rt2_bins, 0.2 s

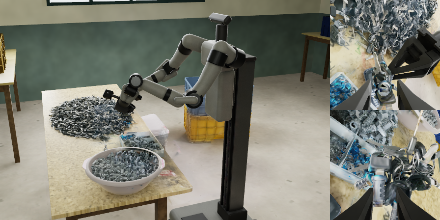R 467 -153 126, 20 88 -43, 73 16 66, 25. L 514 -78 205, 5 -78 -62, -56 -54 63, 27. Camera 919 1699 856, -32 -88 -34, -94 34 0

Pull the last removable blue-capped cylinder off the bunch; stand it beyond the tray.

0 128 128 128 128 128 128 255 128 128 128 127 128 128 184
